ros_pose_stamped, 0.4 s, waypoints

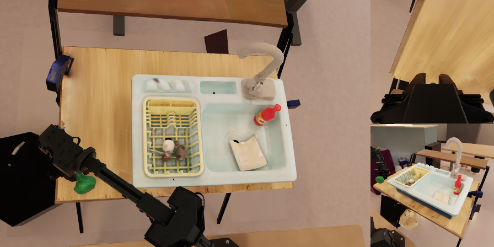R 252 325 42, -28 -18 -94, 43 -90 4, 17. Camera 158 244 775, 25 -22 -94, -10 -97 20
pose: {position: {x: 0.2516, y: 0.3254, z: 0.0416}, orientation: {x: 0.961, y: 0.216, z: -0.161, w: 0.058}}
gripper: {position: 0.0174}

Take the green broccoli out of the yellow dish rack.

pose: {position: {x: 0.2539, y: 0.3234, z: 0.0254}, orientation: {x: 0.952, y: 0.230, z: -0.191, w: 0.059}}
gripper: {position: 0.0000}
